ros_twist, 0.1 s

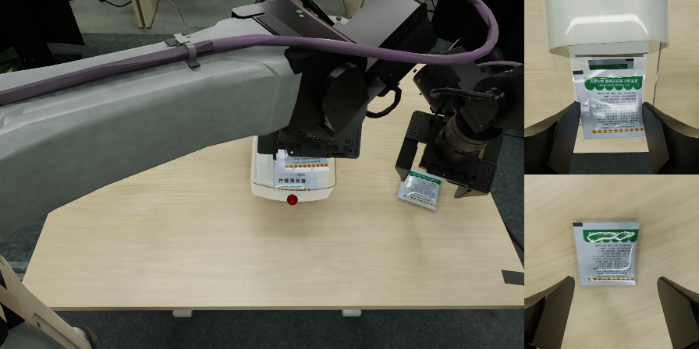R 322 -194 46, 36 -19 -91, -42 -91 3, 86. L 285 48 194, 68 0 -73, -4 -100 -3, 65. Camera -42 107 567, 59 -1 -81, -1 -100 1

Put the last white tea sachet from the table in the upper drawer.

right_twist: {linear: {x: 0.005, y: 0.004, z: -0.058}, angular: {x: -0.01, y: -0.07, z: 0.01}}
right_gripper: {position: 0.086}
left_twist: {linear: {x: 0.036, y: 0.006, z: -0.104}, angular: {x: -0.04, y: 0.05, z: -0.04}}
left_gripper: {position: 0.060}
